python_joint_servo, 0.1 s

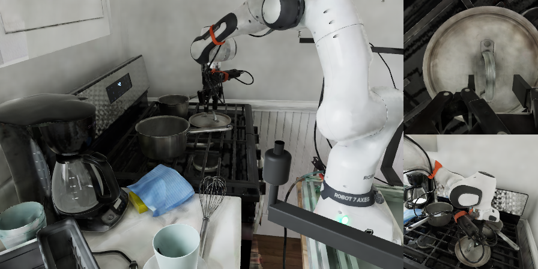R joints -47 33 0 -91 0 123 -14, 474 -494 99, -2 2 -100, 51 86 1, 51. Camera 215 723 543, 22 -88 -42, -97 -24 0
arm.servo_j([-0.812, 0.570, 0.005, -1.597, -0.009, 2.144, -0.250])
arm.gripper.move(0.051)

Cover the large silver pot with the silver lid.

arm.servo_j([-0.813, 0.590, 0.003, -1.613, -0.007, 2.210, -0.239])
